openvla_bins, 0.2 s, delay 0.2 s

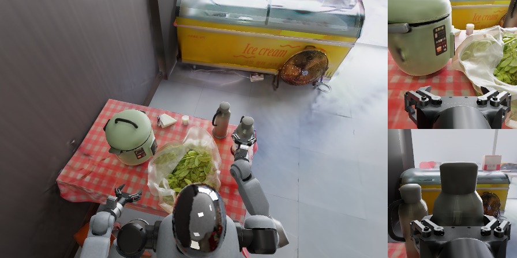R 296 4 1302, 25 -66 71, 97 20 -15, 94. L -333 319 1247, 21 -33 92, 96 22 -15, 102. Camera 1384, 0 -56 -83

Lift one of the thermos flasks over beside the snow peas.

113 124 111 128 118 113 134 128 128 128 128 128 128 255
